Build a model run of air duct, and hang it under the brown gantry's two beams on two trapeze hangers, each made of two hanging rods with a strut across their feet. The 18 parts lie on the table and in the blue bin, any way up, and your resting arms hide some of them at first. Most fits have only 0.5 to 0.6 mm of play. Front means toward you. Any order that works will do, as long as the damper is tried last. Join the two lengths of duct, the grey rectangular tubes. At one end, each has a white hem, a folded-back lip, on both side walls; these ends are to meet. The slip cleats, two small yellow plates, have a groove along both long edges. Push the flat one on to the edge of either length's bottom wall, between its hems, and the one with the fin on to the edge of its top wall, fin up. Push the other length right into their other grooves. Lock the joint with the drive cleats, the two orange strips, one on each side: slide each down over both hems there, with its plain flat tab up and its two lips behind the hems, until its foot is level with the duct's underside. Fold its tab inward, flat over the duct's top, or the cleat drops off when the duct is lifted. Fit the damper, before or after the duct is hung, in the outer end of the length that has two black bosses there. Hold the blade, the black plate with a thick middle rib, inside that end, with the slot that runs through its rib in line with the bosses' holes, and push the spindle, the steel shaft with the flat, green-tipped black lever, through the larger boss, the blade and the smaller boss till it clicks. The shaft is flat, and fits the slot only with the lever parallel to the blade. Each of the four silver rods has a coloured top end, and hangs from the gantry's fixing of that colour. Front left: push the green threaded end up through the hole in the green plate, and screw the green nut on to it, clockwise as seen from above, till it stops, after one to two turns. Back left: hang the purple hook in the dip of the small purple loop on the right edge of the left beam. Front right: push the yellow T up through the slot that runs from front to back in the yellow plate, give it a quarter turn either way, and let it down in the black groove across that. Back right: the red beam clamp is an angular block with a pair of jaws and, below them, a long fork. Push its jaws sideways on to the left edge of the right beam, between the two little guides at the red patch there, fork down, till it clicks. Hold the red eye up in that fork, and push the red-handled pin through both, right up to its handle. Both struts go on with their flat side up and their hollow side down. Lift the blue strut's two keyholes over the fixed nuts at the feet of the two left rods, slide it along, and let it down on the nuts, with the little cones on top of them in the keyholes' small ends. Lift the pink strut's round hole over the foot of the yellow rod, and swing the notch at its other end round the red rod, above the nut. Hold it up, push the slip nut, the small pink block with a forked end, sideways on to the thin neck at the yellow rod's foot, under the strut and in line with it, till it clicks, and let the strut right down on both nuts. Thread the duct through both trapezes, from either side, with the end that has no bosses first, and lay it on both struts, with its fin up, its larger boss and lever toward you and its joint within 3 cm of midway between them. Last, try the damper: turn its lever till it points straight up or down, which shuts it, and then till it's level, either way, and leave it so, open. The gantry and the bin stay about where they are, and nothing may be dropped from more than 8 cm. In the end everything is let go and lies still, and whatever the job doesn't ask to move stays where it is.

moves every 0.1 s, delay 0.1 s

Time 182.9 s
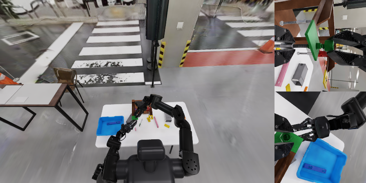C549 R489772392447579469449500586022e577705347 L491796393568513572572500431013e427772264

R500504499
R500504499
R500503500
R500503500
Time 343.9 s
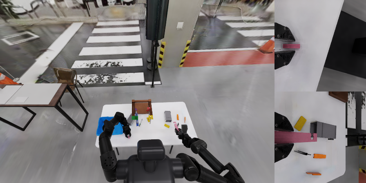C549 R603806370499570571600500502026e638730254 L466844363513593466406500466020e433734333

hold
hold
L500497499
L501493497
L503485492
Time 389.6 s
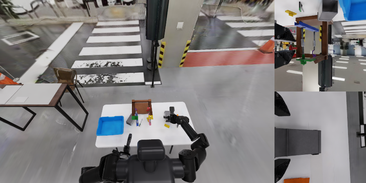C549 R590825419502584554600500497089e616745312 L476794353522500598499400501018e403754259

R505503508
R505501507498500500500
R504502506
R504501507498501500500
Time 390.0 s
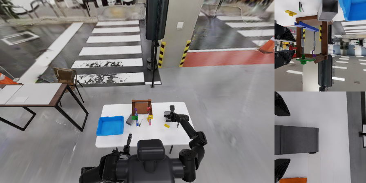C549 R592826422501585552600501497089e613744316 L476794353522500598499400501018e403754259

R504502506
R503501507
R503501505
R501500502
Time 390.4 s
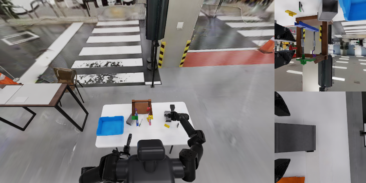C549 R593827425502586551600501496089e612743319 L476794353522500598499400501018e403754259

hold
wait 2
R500502501
R500505501
R500510503
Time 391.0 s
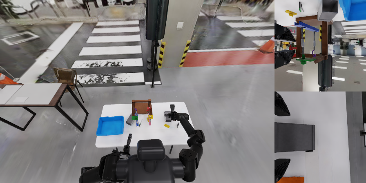C549 R593828425502586551600500496089e611743319 L476794353522500598499400501018e403754259

R500513504
R500514504
R501512504
R501508503
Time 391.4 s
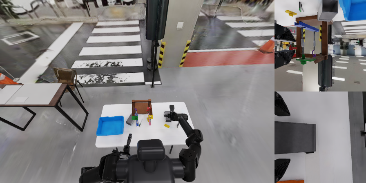C549 R593832426501586551600501496089e608744321 L476794353522500598499400501018e403754259

R501506502
R500506503
R500507503
R500506502
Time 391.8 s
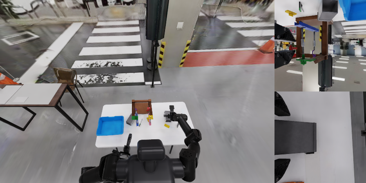C549 R593836427501586551600501496089e606745322 L476794353522500598499400501018e403754259

R501506502499500499494
R500506502499500499494
R499503502500500500488
R501501501500500500490
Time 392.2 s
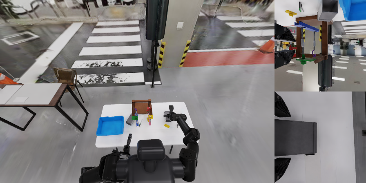C549 R593838428502587550600500496082e604745324 L476794353522500598499400501018e403754259

R501500500500500500493
hold
hold
hold
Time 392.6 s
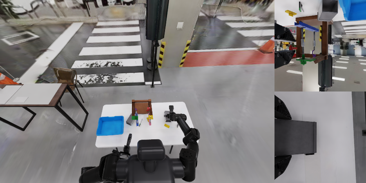C549 R593838428502587550600500496076e603744324 L476794353522500598499400501018e403754259

hold
R500500500500500500495
R500500500500500500495
hold
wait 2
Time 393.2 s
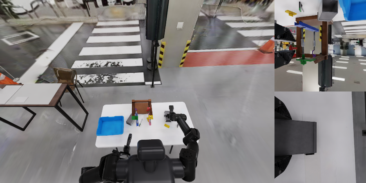C549 R593838428502587550600500496072e603745324 L476794353522500598499400501018e403754259

hold
R500500500500500500460
R500500500500500500460
R500500500500500500460
hold
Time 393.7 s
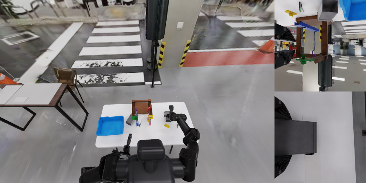C549 R593838428502587550600500496072e604744324 L476794353522500598499400501018e403754259

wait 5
R500496500
R500491500
R500482501
R500476501501499500490
R499478497501494500490
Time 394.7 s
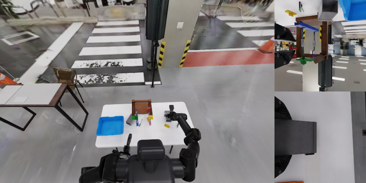C549 R593832427502587550600500497072e607743322 L476794353522500598499400501018e403754259

R498483492501491500490
R498492485500486500490
R496498481500482500490
R498501479500481499490
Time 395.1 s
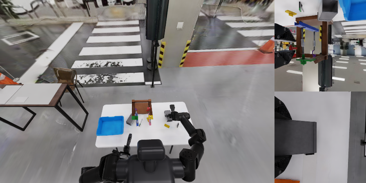C549 R592828423494586550599500512072e614741319 L476794353522500598499400501018e403754259

R497501479500481499490
R497501479500481500490
R497501479500481500490
R498500479500481499490
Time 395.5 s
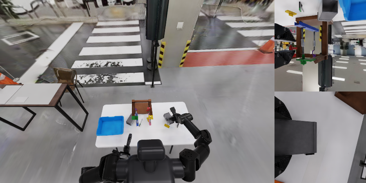C549 R591829414480587546592500539072e622737314 L476794353522500598499400501018e403754259

R497500480501481499490
R496500480501481500490
R497501478500481500490
R497500479500481500490
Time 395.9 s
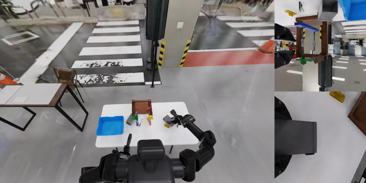C549 R590829404467587538576500565072e627733309 L476794353522500598499400501018e403754259

R497499480500480500490
R497500480500480500490
R498500479500481499490
R499501479500482499490
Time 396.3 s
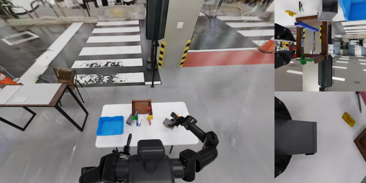C549 R589829395458587527554500584072e630731306 L476794353522500598499400501018e403754259

R498500480501481500490e503501493
R498501480500481500490e502502494
R500502479500482500490
R500501480500482500490
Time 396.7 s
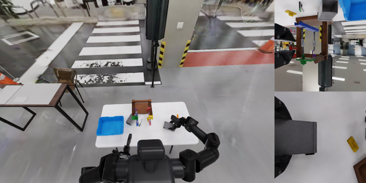C549 R588829388453587516532499595072e631731304 L476794353522500598499400501018e403754259

R501502478500482500490
R500501479500482500490
R500500480500481500490
R500500480500481500490
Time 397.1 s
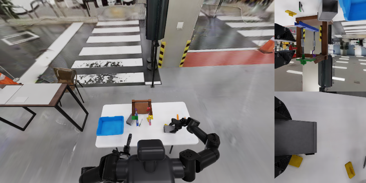C549 R587830377450587501501500600072e632731304 L476794353522500598499400501018e403754259

R499501481500482499490
R499501480500482499490
R498500480500481500490
R499501480500481500490
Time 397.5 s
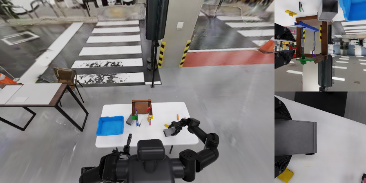C549 R587830368452587487474500597072e631731306 L476794353522500598499400501018e403754259

R499501481500481500490
R499502483500483500490
R499503486500486500490
R500503492500492500490
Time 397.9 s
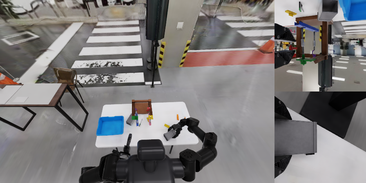C549 R586831361457587476451500587072e629733308 L476794353522500598499400501018e403754259

R500506496500496500490
R501508498501497500490
R500507498
R500507498
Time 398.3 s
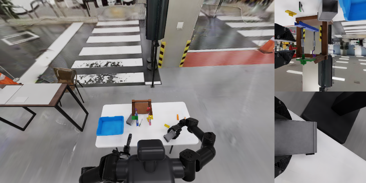C549 R586833360458587475448499585072e627734309 L476794353522500598499400501018e403754259

R500507499
R500508499
R500506500
R500506500
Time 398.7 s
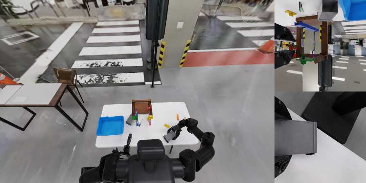C549 R586835359458587475448499585072e626735309 L476794353522500598499400501018e403754259

R500505500
R501504499
hold
hold
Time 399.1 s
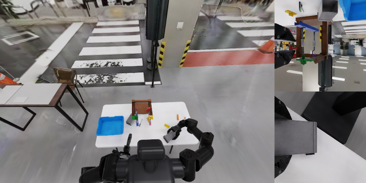C549 R586837359458587475448499585072e625736310 L476794353522500598499400501018e403754259

hold
hold
R500500500500500500514
R500500500500500500512
R500500500500500500510
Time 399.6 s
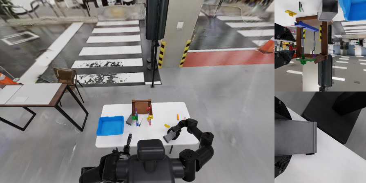C549 R586837359458587475448499585079e625736310 L476794353522500598499400501018e403754259

hold
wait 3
R501496501
R501493502
R503485503
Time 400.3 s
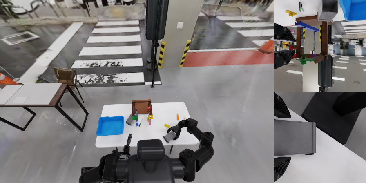C549 R586836359458587474447500585083e626735309 L476794353522500598499400501018e403754259

R504479504
R504477510502497498500
R502477515504495496500
R498481522506492494500
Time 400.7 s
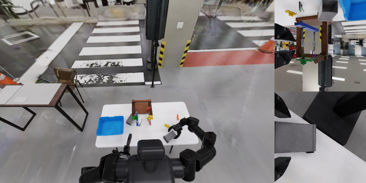C549 R588828362461589475444499583083e628732310 L476794353522500598499400501018e403754259

R498485526508490493500
R494491529509489492500
R494495530509489491500
R493501529509488491500
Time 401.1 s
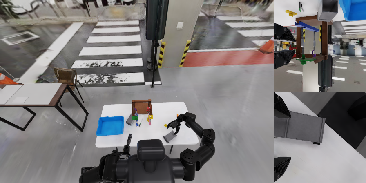C549 R587825371474594480434498575083e626730314 L476794353522500598499400501018e403754259

R494505529509488491500
R495511528509489492500
R495513526508490493500
R498510517505494495500
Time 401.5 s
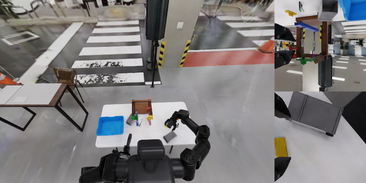C549 R585828383488599490422497562083e619731321 L476794353522500598499400501018e403754259

R499509513504495496500
R500509512504496496500
R498509510503496496500
R499507509503497497500
